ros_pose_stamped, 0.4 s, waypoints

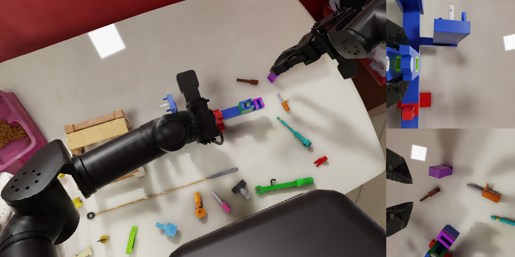R 469 -346 115, 18 46 -87, -57 77 29, 31. L 385 -50 89, 26 -1 -96, -3 -100 0, 36. Camera 168 29 942, 23 -8 -97, -33 -94 0
right_pose: {position: {x: 0.4691, y: -0.3457, z: 0.1148}, orientation: {x: -0.276, y: 0.927, z: 0.200, w: 0.155}}
right_gripper: {position: 0.0309}
left_pose: {position: {x: 0.3850, y: -0.0497, z: 0.0894}, orientation: {x: 0.991, y: -0.016, z: 0.133, w: 0.004}}
left_gripper: {position: 0.0360}

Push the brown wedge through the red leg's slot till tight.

right_pose: {position: {x: 0.4685, y: -0.3228, z: 0.0492}, orientation: {x: -0.487, y: 0.834, z: 0.137, w: 0.218}}
right_gripper: {position: 0.0302}
left_pose: {position: {x: 0.3853, y: -0.0495, z: 0.0892}, orientation: {x: 0.991, y: -0.016, z: 0.133, w: 0.004}}
left_gripper: {position: 0.0000}
